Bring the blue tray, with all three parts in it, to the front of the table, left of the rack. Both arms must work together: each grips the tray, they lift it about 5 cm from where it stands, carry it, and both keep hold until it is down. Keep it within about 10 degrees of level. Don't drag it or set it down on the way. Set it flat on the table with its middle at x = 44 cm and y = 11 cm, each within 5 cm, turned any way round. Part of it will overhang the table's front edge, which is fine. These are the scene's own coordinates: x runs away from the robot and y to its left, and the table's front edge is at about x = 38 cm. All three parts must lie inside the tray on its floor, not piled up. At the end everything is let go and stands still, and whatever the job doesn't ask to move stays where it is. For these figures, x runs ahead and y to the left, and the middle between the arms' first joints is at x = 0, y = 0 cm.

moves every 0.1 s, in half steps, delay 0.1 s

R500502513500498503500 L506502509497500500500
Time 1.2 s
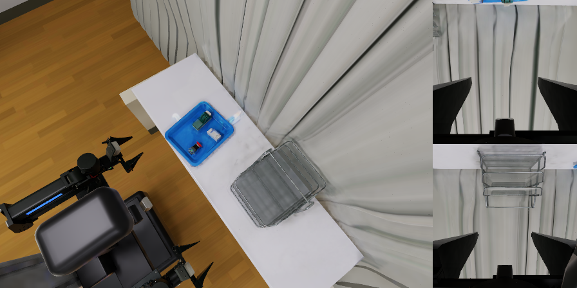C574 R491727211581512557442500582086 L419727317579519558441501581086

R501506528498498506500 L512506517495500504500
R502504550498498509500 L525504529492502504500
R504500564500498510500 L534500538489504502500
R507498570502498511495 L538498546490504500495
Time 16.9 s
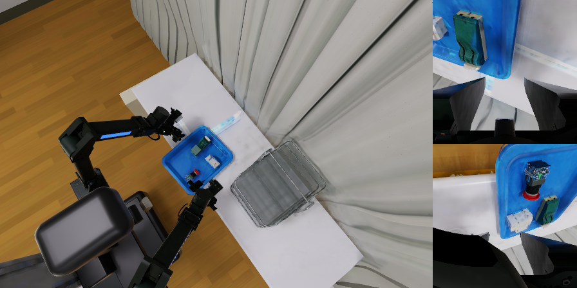C574 R490762276523576561436464568050 L459763341557581512435536567050

L503494500
L503496500
hold
hold
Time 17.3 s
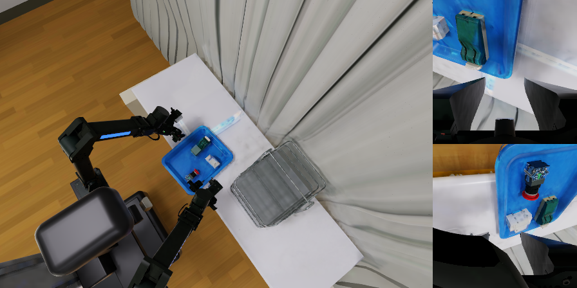C574 R490762276523576561436464568050 L459762341558581512435536567050

hold
hold
hold
hold
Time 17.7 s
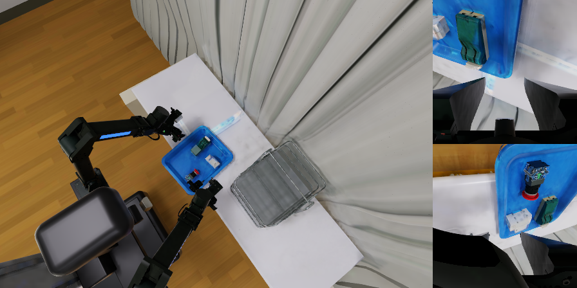C574 R490762276523576561436464568050 L459762341558581512435536567050

hold
hold
hold
hold
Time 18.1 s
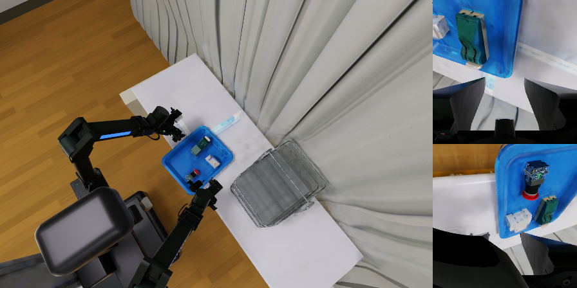C574 R490762276523576561436464568050 L459762341558581512435536567050

hold
hold
hold
hold
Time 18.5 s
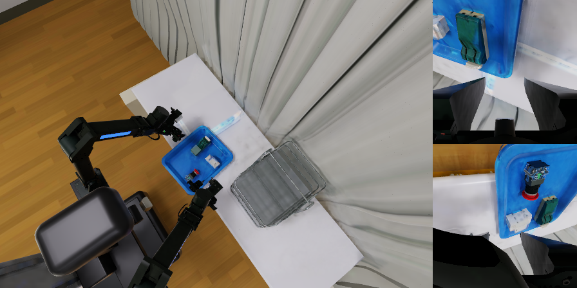C574 R490762276523576561436464568050 L459762341558581512435536567050

done
